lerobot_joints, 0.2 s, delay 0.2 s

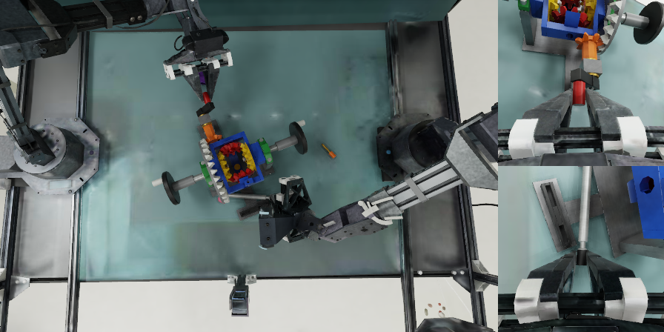R joints 33 15 29 -48 44 60, -122 -89 38, 33 43 -84, 92 6 39, 13. L joints 38 29 1 -44 91 110, 124 80 112, -78 -15 -61, -36 90 25, 13. Camera -161 -10 797, 16 -2 -99, -2 -100 2
{"right_j1.pos": 33.0, "right_j2.pos": 15.3, "right_j3.pos": 29.4, "right_j4.pos": -47.6, "right_j5.pos": 44.2, "right_j6.pos": 59.8, "right_grip.pos": 22, "left_j1.pos": 38.1, "left_j2.pos": 28.5, "left_j3.pos": 0.6, "left_j4.pos": -44.3, "left_j5.pos": 91.2, "left_j6.pos": 110.4, "left_grip.pos": 22}

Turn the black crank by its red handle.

{"right_j1.pos": 33.3, "right_j2.pos": 15.4, "right_j3.pos": 29.1, "right_j4.pos": -47.8, "right_j5.pos": 43.8, "right_j6.pos": 59.6, "right_grip.pos": 0, "left_j1.pos": 38.1, "left_j2.pos": 28.5, "left_j3.pos": 0.6, "left_j4.pos": -44.3, "left_j5.pos": 91.2, "left_j6.pos": 110.4, "left_grip.pos": 14}
